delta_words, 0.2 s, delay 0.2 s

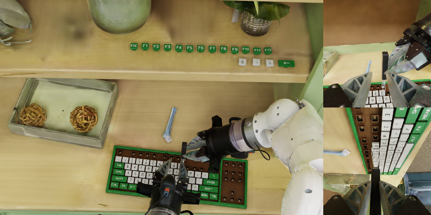R 78 1078 543, -72 69 10, -12 1 -99, 15. L 49 1060 493, 19 28 94, 98 0 -20, 22. Camera 1196, 1 85 53, 100 -2 0

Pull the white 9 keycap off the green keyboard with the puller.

R left 2 down 1 tipaway 0 close 15 L right 7 down 49 away 1 tipnear 6 tipleft 1 close 1
